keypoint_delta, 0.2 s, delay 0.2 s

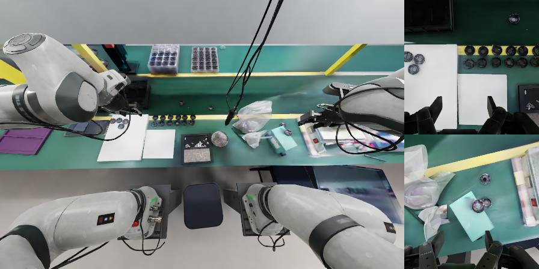R 495 460 254, 2 99 15, 98 2 -21, 68. L -334 469 314, 0 98 20, 100 0 2, 74. Camera 718, 1 91 41, 100 -1 0

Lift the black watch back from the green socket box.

R535575526504503480491502468 L510559538493505471510505472
